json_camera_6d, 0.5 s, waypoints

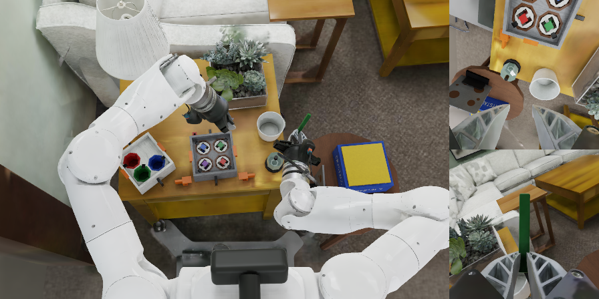R 221 -46 1277, 16 -69 70, 90 39 18, 10. L 22 -84 1254, 46 32 82, -33 -80 50, 25. Camera 1423, -1 -35 -94
{"right": {"position": [0.221, -0.046, 1.277], "rotation": [0.404, -0.604, -0.687, 0.901, 0.394, 0.184], "gripper": 0.010}, "left": {"position": [0.022, -0.084, 1.254], "rotation": [-0.822, 0.503, 0.267, -0.329, -0.802, 0.499], "gripper": 0.025}}

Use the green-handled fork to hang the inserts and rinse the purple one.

{"right": {"position": [0.162, -0.047, 1.282], "rotation": [0.282, -0.560, -0.779, 0.959, 0.198, 0.204], "gripper": 0.000}, "left": {"position": [0.021, -0.084, 1.254], "rotation": [-0.823, 0.502, 0.265, -0.328, -0.802, 0.499], "gripper": 0.026}}
